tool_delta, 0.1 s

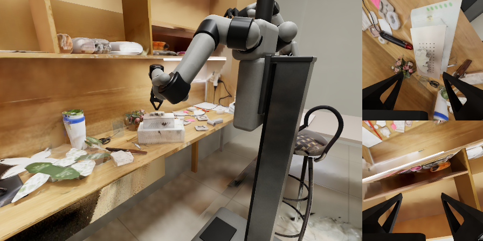R 253 -178 1134, -70 38 60, -71 -28 -64, 89. L -132 237 979, -9 94 32, 2 33 -95, 90. Camera 456, 0 33 95, 100 0 0

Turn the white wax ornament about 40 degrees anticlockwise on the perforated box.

L509491502500500502499
